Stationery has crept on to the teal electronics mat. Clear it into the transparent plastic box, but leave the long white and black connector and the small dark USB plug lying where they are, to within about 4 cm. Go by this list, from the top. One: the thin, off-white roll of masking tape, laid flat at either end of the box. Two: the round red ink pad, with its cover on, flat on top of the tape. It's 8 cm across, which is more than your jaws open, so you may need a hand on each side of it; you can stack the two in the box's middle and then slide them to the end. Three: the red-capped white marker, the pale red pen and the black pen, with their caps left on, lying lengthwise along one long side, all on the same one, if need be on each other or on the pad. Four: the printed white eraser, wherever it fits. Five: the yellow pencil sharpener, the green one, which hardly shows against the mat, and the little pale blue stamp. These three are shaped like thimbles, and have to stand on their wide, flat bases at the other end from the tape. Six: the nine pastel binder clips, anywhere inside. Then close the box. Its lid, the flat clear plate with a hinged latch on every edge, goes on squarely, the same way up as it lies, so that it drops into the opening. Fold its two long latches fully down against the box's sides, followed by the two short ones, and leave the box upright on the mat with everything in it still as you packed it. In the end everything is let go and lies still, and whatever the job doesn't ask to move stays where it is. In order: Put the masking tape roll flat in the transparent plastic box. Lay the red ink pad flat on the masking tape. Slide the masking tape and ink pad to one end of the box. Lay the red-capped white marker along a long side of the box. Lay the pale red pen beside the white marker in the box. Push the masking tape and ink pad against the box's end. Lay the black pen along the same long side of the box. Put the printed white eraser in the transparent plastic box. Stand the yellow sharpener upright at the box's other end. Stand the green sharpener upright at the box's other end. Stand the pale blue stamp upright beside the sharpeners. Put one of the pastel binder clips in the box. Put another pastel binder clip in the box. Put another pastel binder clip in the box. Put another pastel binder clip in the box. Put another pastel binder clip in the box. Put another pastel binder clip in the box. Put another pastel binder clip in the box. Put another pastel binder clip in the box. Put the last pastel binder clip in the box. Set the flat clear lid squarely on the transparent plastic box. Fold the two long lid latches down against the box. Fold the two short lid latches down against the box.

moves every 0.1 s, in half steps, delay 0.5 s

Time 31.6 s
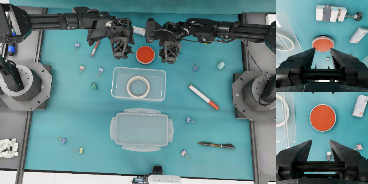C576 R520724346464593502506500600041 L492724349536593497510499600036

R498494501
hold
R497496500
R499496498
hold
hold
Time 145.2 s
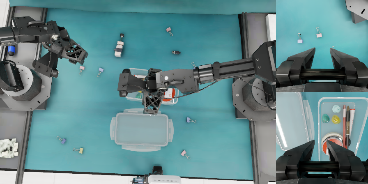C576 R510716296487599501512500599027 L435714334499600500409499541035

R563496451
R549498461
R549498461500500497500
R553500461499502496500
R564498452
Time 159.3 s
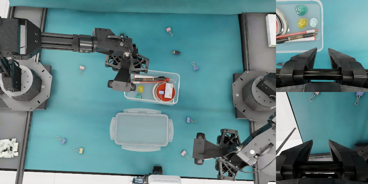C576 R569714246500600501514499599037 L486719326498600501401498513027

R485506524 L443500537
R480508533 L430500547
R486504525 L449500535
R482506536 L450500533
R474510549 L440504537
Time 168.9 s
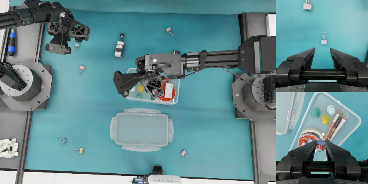C576 R508719310500600499460501592017 L433727358499600500401499516036

R507586500 L494572505
R507576500 L494566495
R507564500 L494556495
R509542498 L492534493
R510526500 L494518492
R510514500 L492508493
R510514500 L491506492
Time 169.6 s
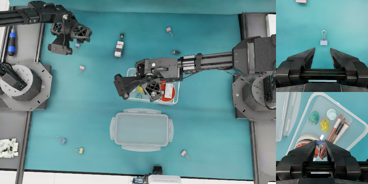C576 R507731310499600500460500592017 L433737361500600501402500519036

R510514500499500496514 L491506492
R512514499499500496511 L491506492
R509510498500500497508 L494504495
R504506499 L498502497
hold
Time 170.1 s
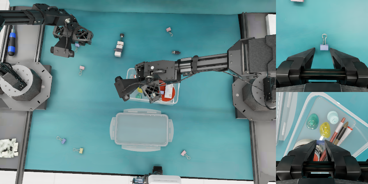C576 R507735310499600499460500592018 L433741361500600501402500520036

hold
hold
hold
R500468500 L501500502500500500464
R500440500 L500502500500500500464
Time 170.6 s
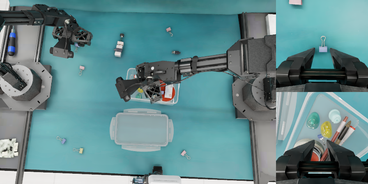C576 R509736310501600499460501592027 L432741360499600500402499520036

R507416502500510503500 L501500502500500500478
R512402506501518504500 L500500500500500500483
R513420508501518504500 L500500500500500500483
R526446511501526504500 L501500502500500500483
R539466516501536504500
R554476519500542503500 L501472502
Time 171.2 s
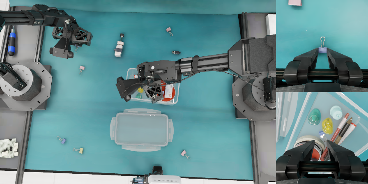C576 R511731310503600499461502592027 L432741360499600500402499520018

R557480520500544503500 L501444502
R553484518500540503500 L521424494
R551486515500538503500 L539420486
R538488511500530503500 L544436482503500498490
R534490509501526502500 L557454473
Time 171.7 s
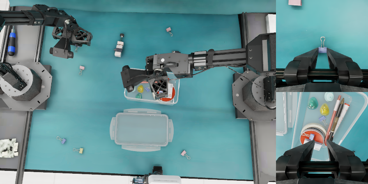C576 R518721312502600500484501599027 L432741360498600499402498520018

R536490511501528502500 L569468466503500498490
R537490510500528503500 L577474460
R540490513500530503505 L581476455502502496490
R540492513500530500505 L579478456
R538492511501530502500 L579480456
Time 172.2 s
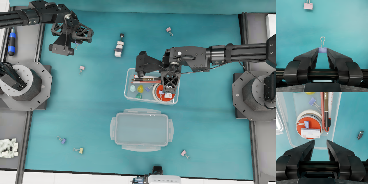C576 R529719315502600499511501599027 L437729357497600498402497518018

R540494513501530502500 L581480455500500497490
R540494513500530500500 L580480453
R540494513500530500500 L580478453500498497490
R540494513500530500500 L580478453
R541494512500530500500 L581478452
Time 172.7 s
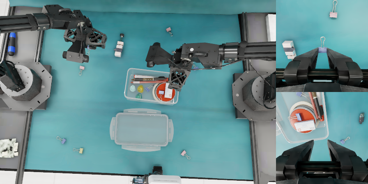C576 R537718318501600499534500594031 L452725349498600500402498518018

R541494512500530500500 L580476453
R541496512500530500500 L580476450
R541496512500530500500 L580474450
R541498512499530498500 L580474450500498497490
R541496512499530498500 L580474450
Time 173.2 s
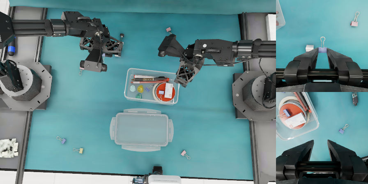C576 R546716320501600499554500584031 L468723340497600500401497516018

R543498511499530498500 L581472447
R541498512500530497500 L582472449
R543498511500530497505 L581470447
R542498513500530497505 L579470449501500494490
R541498512499530498500 L579470449
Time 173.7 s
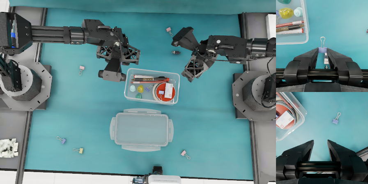C576 R555715323500600499572501569031 L483720331497600501401497514018

R537500510499524498500 L577470450
R530502507499520498500 L567472453499500496490
R524502505498516497500 L558470457
R518502504498514497500 L550470463500500493490
R515504504499510496500 L542472469500500493490
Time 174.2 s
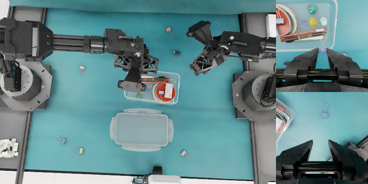C576 R563713325499600500586501551036 L499718322496600501401496514018

R510504503500506497500 L531480474500500493490
R506504501 L524488479498500494490
R503504500 L520490480498500494490
R503504500 L518490481500500493490
R501504502 L516490481500500493490
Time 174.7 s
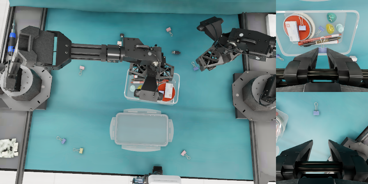C576 R568713327499600499592501540036 L511717315496600501401496513018

R501504502 L517488480500500493490
R501504502 L517486482500500493490
L515480484498500491490
L511476484498502491490
L510476487500502493490
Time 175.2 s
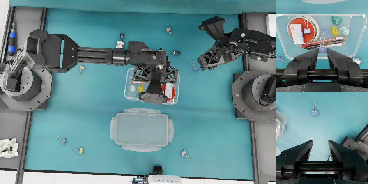C576 R569713327499600500592501539036 L512720314495600501401495512018

L509476486500502493490
L509474486500500493490
L509476488498500494490
L507480492
L506482498
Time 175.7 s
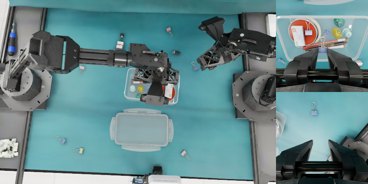C576 R569713327500600499592500539036 L513721314496600501401496512018

L503486500
L502486499
L500492500
L501494502
hold
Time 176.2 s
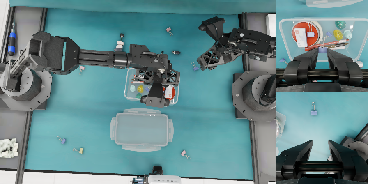C576 R569713327500600499592500539036 L514720312497600501401497512018

hold
hold
hold
L498520501
L497536500
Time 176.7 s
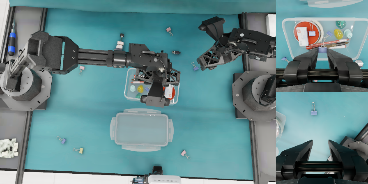C576 R569713327500600499592500539036 L515718312499600500401499512018

L497560500
L496576501
L494580499
L490580500500500507490
L490560500500500507490
L490544500500500507490
L490534500502500506490
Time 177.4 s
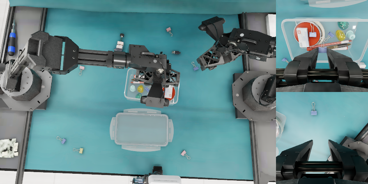C576 R569713327500600499592500539036 L516724312502600500401502512018

L490530500502500506490
L489532498500500507514
L488530501500500507510
L492522499499500506507
L494514499
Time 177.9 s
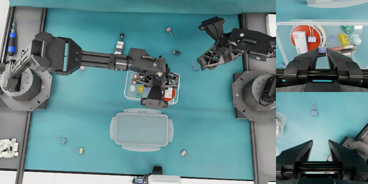C576 R569713327500600499592500539036 L516729312502600500401502512018

L496508498
L499504498
hold
hold
L500472500
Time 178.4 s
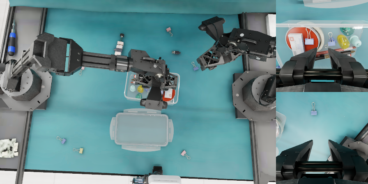C576 R569713327500600499592500539036 L514732312499600501401499512027

L500442500
L500414497500492497500
L500394493501486494500
L502400493501486492500
L482432476501478492500
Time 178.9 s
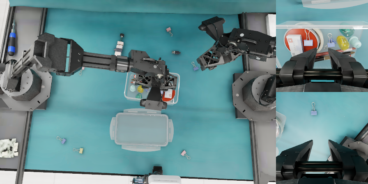C576 R569713327500600499592500539036 L514733312498600500401498512027

L462458459501470492500
L459474458501474494500
L455478453501476494500
L448482454501470494500
L457480462501474494500
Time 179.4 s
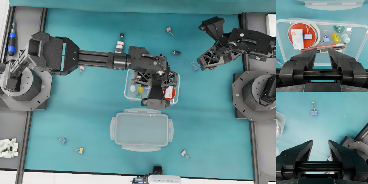C576 R569713327500600499592500539036 L510720309496600501400496498027

L453482457501474494500
L448486454501470494500
L456486461501474494500
L453486457501474494500
L449486455501470494500
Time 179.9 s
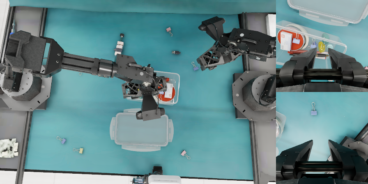C576 R569713327500600499592500539036 L500720299496600501403497478027

L457488462499474496500
L455490459499474496505
L449492455500470497505
L455490459499474496500
L452492456499474496500
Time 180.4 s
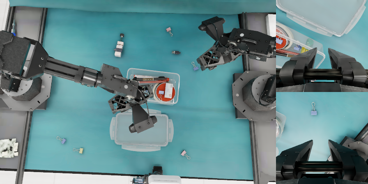C576 R569713327500600499592500539036 L489720290497600501411498454027

L448492454499470496500
L457492459499476496500
L455492456500476497500
L449494455500470497500
L456494461500474497500
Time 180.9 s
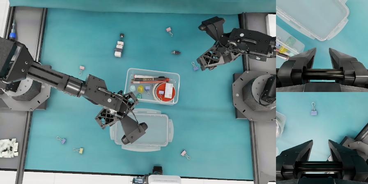C576 R569713327500600499592500539036 L478720280497600501424499436031

L453496457499474496500
L448496454499470496500
L456496461499474496500
R486508508 L455496456500476497505
R474516515 L452498456500470497505
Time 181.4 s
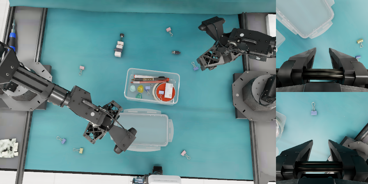C576 R569713327500600499592500539036 L467720270497600501440499420031

R470516517 L456498461500474497500
R466524521 L457498459498478497500
R460528523 L462498466498478497500
R462530523 L464500469500480497500
R467524520 L470498473500484497500
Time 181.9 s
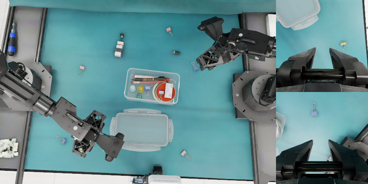C576 R567715328501600499592500539036 L456721260498600502462501407035

R480514513 L484498485500490497500
R489512508 L494506492500494497500
R497512502 L498512494
R497512502 L496516495500498497500
R502514499 L496518498502496499500
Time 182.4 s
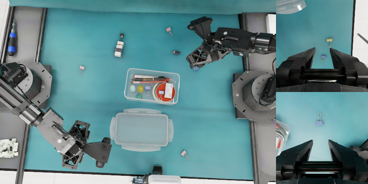C576 R560722332501600499593499538036 L446722252498600501480501402035

R504514499 L496520498
R506516498 L496520498502498499500
R506516498 L496522498502498499500
R506512498 L497518500
R506506498 L501512502
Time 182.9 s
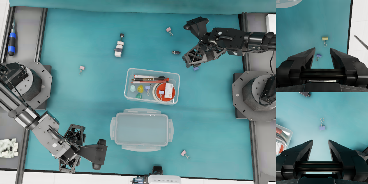C576 R558724333500600499593500538036 L444723250499600500484500401035

R505504496 L502510503
R508504497 L501508504
R506502498 L501508504
R506502498 L502508503
R504502499 L501506502
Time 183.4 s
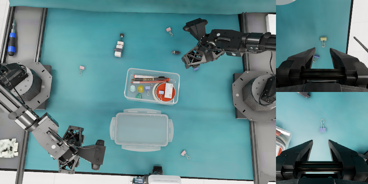C576 R558726333500600500593500538036 L443725249500600500485500401035

L501504502
hold
hold
hold
hold
R499518506
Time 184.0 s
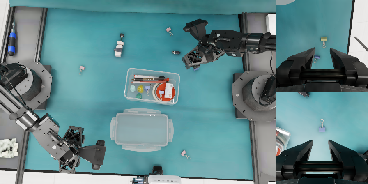C576 R559727333500600499592500538036 L443726250499600501485501401035

R501536512
R502558509
R502570503
R502564499
R502554499
R502532499
R502514499
R502506499
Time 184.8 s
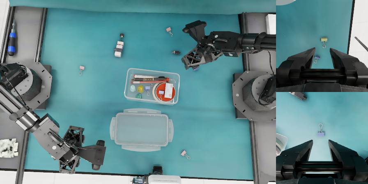C576 R559735334500600500593500538036 L443726249500600501485501401035

R502504496
R502504496
R503504498
hold
hold
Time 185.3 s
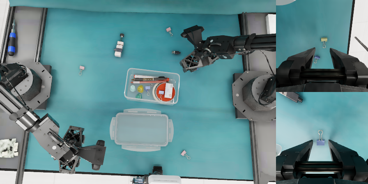C576 R559741335500600500592500538036 L443726249500600501485501401035

R499500498499498498464
R500500500500498500464
R500500500500498500479
R500500500500500500484
R500500500500500500484
R500500500500500500484
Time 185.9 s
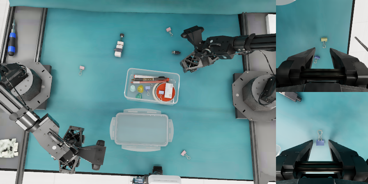C576 R559742334500600499592500538022 L443726249500600501485501401035

R500468500500496500490
R500436500500494500490
R492396499501482502490
R484376499500472503490
R461402481501470504490
R441436464501472504490
R431460454501472504490
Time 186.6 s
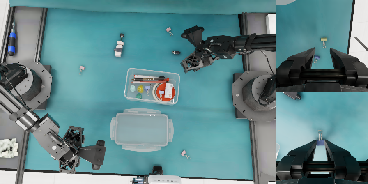C576 R561738334502600499591499541017 L443726249500600501485501401035

R427474452501474504490
R426484451501476502490
R423488447501476502490
R444490465500484503490
R448490467501486504490
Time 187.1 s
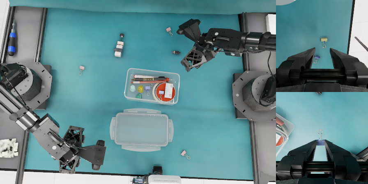C576 R554721329502600499581499559017 L443726249500600501485501401035

R446490468501486504490
R444488465501484504490
R450488467500486503490
R458490474500490503490
R468488481500492503490
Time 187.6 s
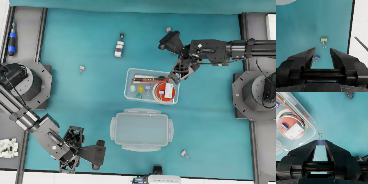C576 R542720320502600499571499571017 L443726249500600501485501401035

R472488483501494504490
R474488485499494506490
R472488483499494506490
R474488485501494504490
R476488485501494504490
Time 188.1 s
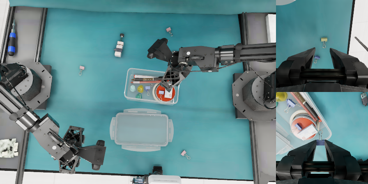C576 R533720314503600499564499577017 L443726249500600501485501401035

R475488484500494503490
R479488488501496504490
R484488492
R487488492
R488488494
